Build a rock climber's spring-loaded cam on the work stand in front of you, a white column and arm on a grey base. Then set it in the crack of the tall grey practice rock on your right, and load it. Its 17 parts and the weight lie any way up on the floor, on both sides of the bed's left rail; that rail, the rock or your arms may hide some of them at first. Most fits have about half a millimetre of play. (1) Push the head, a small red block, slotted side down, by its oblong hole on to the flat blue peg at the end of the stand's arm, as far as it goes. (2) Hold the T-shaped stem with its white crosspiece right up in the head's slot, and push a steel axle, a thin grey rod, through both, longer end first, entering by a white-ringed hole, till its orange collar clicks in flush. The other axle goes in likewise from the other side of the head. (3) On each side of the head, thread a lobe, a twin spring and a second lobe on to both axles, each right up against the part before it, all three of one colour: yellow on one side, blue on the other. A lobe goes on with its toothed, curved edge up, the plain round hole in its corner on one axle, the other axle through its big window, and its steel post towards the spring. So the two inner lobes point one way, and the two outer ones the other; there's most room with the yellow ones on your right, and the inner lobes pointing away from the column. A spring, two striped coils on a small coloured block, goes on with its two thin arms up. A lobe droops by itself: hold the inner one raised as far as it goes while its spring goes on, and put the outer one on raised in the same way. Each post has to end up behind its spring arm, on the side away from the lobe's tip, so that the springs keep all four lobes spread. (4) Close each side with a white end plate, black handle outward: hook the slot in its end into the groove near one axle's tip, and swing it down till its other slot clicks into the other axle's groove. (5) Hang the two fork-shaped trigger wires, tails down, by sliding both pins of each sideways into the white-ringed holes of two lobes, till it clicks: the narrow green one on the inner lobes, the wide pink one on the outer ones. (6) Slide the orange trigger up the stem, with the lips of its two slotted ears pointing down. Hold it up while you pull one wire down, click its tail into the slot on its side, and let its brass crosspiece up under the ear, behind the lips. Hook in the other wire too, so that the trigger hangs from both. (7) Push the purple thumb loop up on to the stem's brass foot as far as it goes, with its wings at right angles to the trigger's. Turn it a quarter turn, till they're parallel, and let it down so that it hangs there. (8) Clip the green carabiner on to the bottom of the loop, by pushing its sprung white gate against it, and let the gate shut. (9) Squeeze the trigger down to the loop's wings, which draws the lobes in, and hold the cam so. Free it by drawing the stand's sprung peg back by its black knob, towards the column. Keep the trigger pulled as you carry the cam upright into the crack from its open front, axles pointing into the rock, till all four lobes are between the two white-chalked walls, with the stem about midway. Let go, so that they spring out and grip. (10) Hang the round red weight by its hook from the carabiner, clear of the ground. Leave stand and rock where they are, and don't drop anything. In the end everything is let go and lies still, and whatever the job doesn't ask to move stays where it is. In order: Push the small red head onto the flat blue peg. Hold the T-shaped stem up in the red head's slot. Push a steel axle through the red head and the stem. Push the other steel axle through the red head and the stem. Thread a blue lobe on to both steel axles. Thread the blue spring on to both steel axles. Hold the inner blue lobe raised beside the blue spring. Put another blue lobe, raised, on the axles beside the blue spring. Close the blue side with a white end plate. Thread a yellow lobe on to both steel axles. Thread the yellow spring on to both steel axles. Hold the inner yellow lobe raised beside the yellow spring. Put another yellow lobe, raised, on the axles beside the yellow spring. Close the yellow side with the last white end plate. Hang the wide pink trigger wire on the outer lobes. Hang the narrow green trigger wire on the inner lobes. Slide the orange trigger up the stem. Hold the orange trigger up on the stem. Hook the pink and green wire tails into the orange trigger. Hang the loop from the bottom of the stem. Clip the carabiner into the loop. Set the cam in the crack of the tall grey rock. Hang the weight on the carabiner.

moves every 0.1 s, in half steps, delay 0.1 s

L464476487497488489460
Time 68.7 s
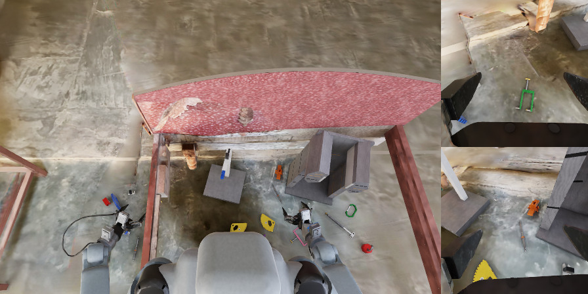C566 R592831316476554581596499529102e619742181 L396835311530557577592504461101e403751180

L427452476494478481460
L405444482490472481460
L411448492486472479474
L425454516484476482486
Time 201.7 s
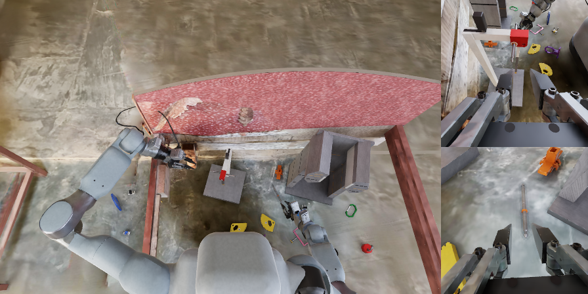C566 R592873326470569566591501541028e614770204 L472774345577563490485503401022e378711275

R513510498497504496500
R509508500
R505502503
hold
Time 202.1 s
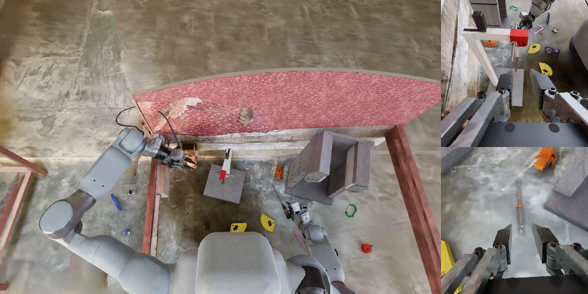C566 R593874326472570566592500539028e613770204 L472774345577563490485503401022e378711275

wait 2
R494518515
R490532527498500499500
R487534527496500498500
R493522517
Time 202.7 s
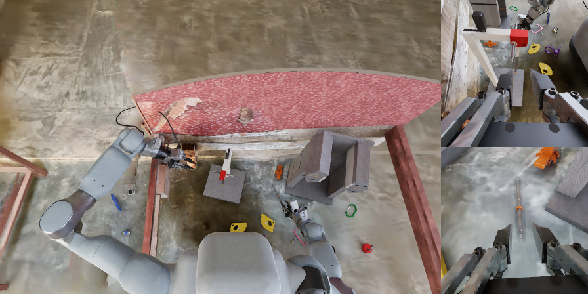C566 R593877329473570566592499539028e612773207 L472774345577563490485503401022e378711275

R492518514
R493518512
R492516514
R495514513
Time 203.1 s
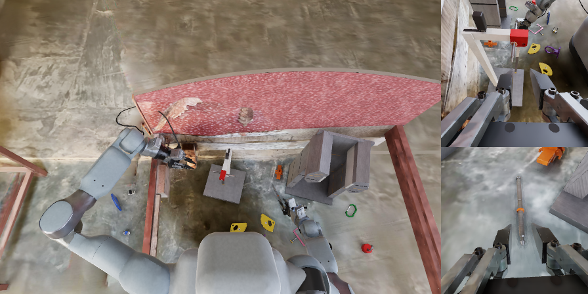C566 R591882332473571565592499539028e610776211 L472774345577563490485503401022e378711275

R495512509
R496510507
R496512507
R494512511
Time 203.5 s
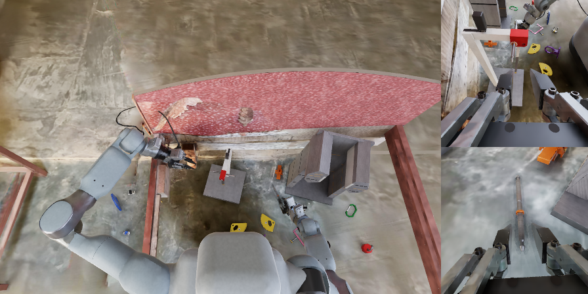C566 R590884334473571565592499539028e609778214 L472774345577563490485503401022e378711275

R494508506
R496504503
hold
hold
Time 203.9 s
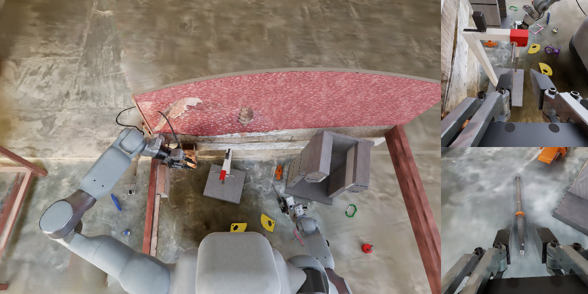C566 R590885335473571565592499539028e608779215 L472774345577563490485503401022e378711275

hold
hold
R497502501500500500472
R499502502500500500472
R499502502500500500482
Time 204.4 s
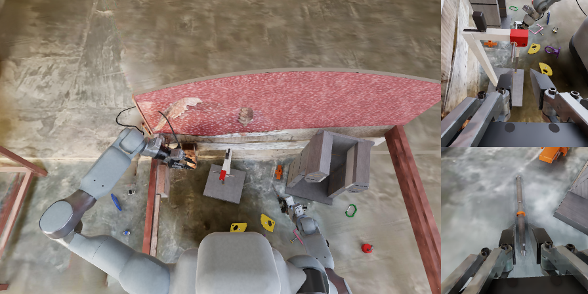C566 R590885335473571565592499539013e608779215 L472774345577563490485503401022e378711275

R500502500500500500493
R500502500500500500493
R500500500498500499493
R500486496
R502472492
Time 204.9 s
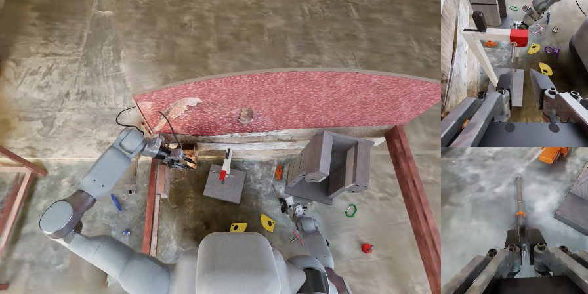C566 R589885336473572565592499539008e608779215 L472774345577563490485503401022e378711275

R503460495
R503454499
R485442506501496498493
R475432509499492497493
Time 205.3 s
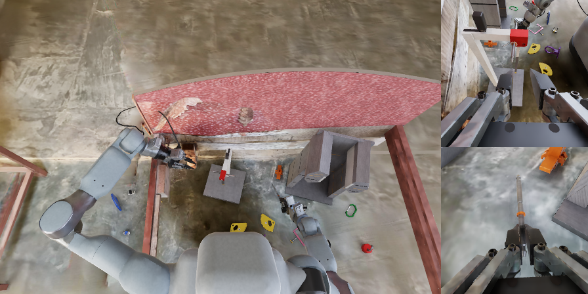C566 R589878334473572564592499540008e611776212 L472774345577563490485503401022e378711275

R455414519500486496493
R445404522500482496493
R437398520500480496493
R434398517500480496493
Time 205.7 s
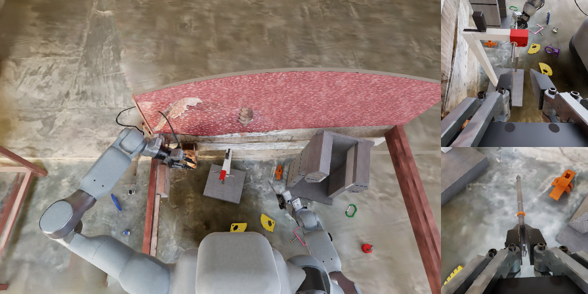C566 R580863337470575559588497548008e616771212 L472774345577563490485503401022e378711275

R433396518502478496493
R433396518504478497493
R434400512504476497493
R428402506504474497493e546464541
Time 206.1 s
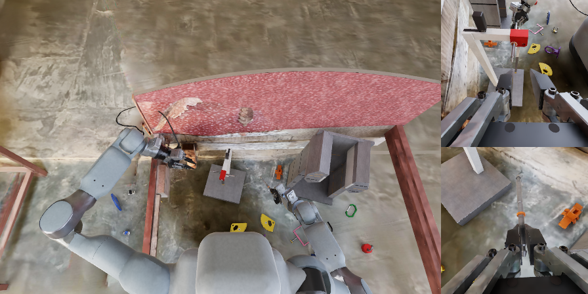C566 R568844339464576554580495560008e622767216 L472774345577563490485503401022e378711275

R426406498506472497493e549458547
R424408493508468493493
R420416479507466495493
R422418476509464496493
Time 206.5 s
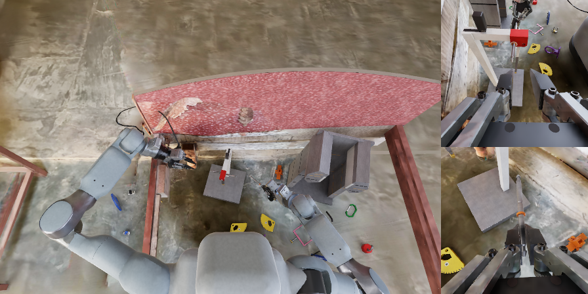C566 R554827338455575549566491575008e630760224 L472774345577563490485503401022e378711275

R427420472509464496493e538452548
R431418472512464495493e536450551
R437410477515464497493
R441404479513464500493
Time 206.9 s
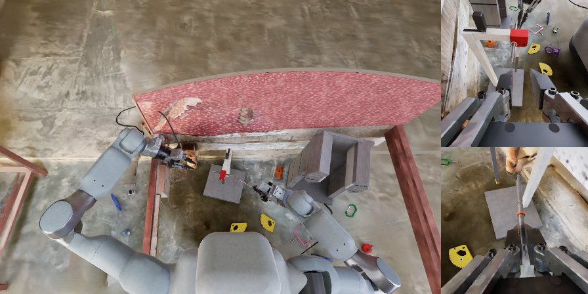C566 R540811333446574541545484588008e637752233 L472774345577563490485503401022e378711275

R453396490517466502493
R459390496519468503493
R479432500511484501493e515468522
R494472503506496501493e509478512
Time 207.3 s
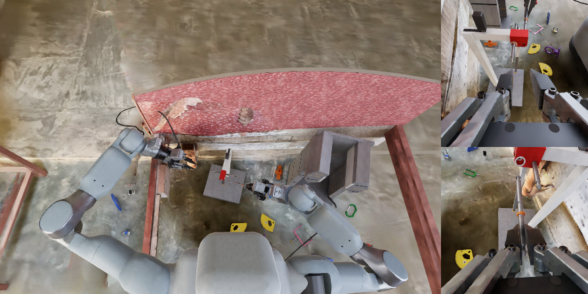C566 R531792330437569535525475594008e640746239 L472774345577563490485503401022e378711275

hold
hold
hold
hold
